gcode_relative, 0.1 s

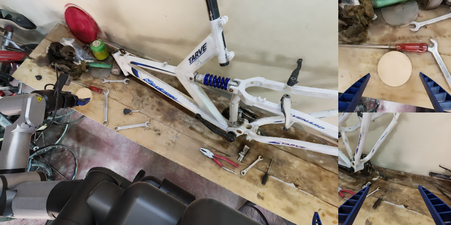R 247 -420 225, 90 36 -25, 37 -93 0, 102. L 233 641 44, 49 9 -86, 18 -98 0, 102. Camera 148 96 809, 27 14 -95, 46 -89 0

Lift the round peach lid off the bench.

T2 G91 G1 X3.8 Y1.1 Z-6.6 A0.0 B-0.1 C0.0 S102.2
